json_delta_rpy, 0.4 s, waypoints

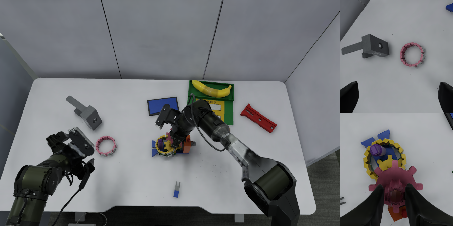R 353 0 142, 8 23 -97, 94 -34 0, 23. L 243 285 264, 58 -2 -81, -62 -66 -42, 89. Camera 17 27 952, 46 0 -89, 3 -100 2

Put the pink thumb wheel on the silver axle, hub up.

{"right": {"position": {"x": -3.8, "y": 4.5, "z": -4.8}, "rotation": {"roll": 0.3, "pitch": 0.1, "yaw": 0.7}, "grip": 0.00}, "left": {"position": {"x": 0.0, "y": 0.2, "z": 0.1}, "rotation": {"roll": 0.0, "pitch": 0.1, "yaw": -0.1}, "grip": 0.90}}
